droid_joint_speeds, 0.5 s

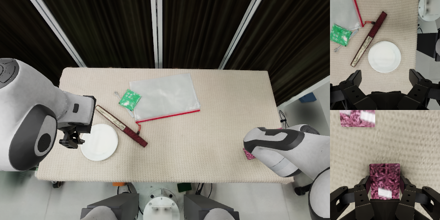R joints -16 10 -14 -159 12 169 -13, 319 -458 24, 1 -1 -100, -96 -28 0, 51. L joints -1 -41 0 -153 1 113 45, 337 249 317, 3 1 -100, -100 2 -3, 85. Camera 187 -7 874, 36 -1 -93, 2 -100 1

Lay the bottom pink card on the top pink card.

[-0.01, 0.01, 0.01, 0.00, 0.01, 0.01, -0.01, 0.15, 0.00, 0.00, 0.00, 0.00, 0.00, 0.00, 0.00, 0.00]
